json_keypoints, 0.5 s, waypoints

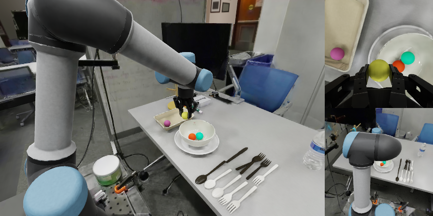R 558 221 134, 1 0 -100, 34 -94 0, 36. Camera 94 -324 575, 45 75 -49, 84 -54 -5
{"arm": {"points": [556.9, 221.0, 254.0, 548.4, 247.6, 134.0, 567.1, 195.0, 134.0]}}

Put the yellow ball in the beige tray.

{"arm": {"points": [563.0, 323.1, 242.5, 553.9, 349.4, 122.5, 572.6, 296.8, 122.5]}}
